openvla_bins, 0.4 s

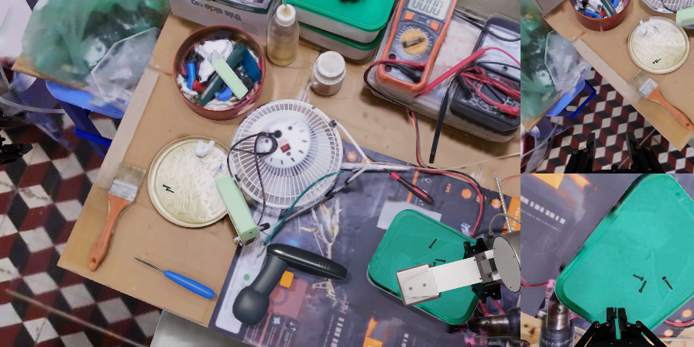R 315 152 1021, 0 24 97, -20 -95 23, 4. L -346 -54 964, 47 -4 88, 45 87 -21, 37. Camera 1097, 0 -23 -97

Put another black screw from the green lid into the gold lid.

128 127 126 128 128 128 0 128 128 128 128 128 128 138
